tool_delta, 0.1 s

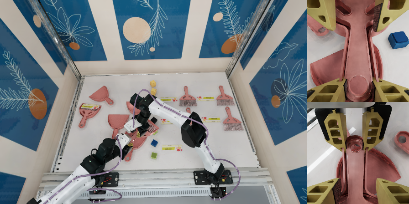R -111 862 357, -43 80 -42, -72 -2 69, 38. L -147 900 313, 57 55 61, 73 -1 -68, 23. Camera 974, -1 84 55, 100 1 0

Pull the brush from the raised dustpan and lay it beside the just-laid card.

R499496514502503500501 L500500500500500500477
